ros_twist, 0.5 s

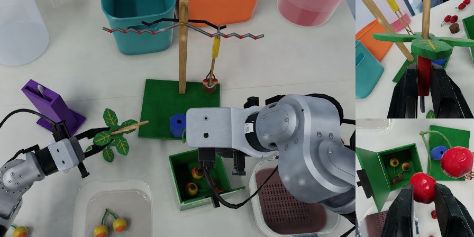R 257 -110 245, 28 36 -89, 96 -10 26, 19. L 336 75 138, 43 -89 -13, -81 -32 -49, 12. Camera 80 -32 682, 45 -4 -89, -9 -100 0

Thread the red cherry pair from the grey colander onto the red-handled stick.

right_twist: {linear: {x: 0.024, y: 0.066, z: 0.019}, angular: {x: 0.09, y: -0.08, z: 0.19}}
right_gripper: {position: 0.016}
left_twist: {linear: {x: 0.000, y: 0.000, z: 0.000}, angular: {x: 0.00, y: 0.00, z: 0.00}}
left_gripper: {position: 0.000}
